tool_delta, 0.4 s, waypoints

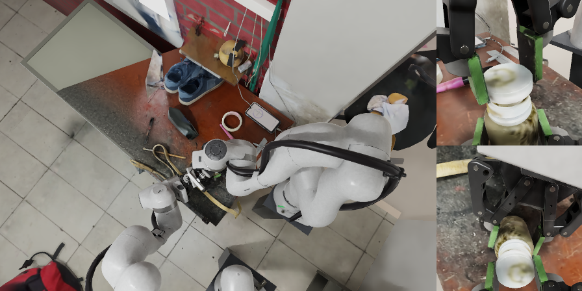R 2 1265 205, 1 100 0, -74 0 67, 39. L -1 1327 205, 88 24 41, 43 0 -90, 52. Camera 1373, 1 97 23, 100 -1 0

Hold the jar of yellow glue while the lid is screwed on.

R500500502500500500461 L500500500500500500456
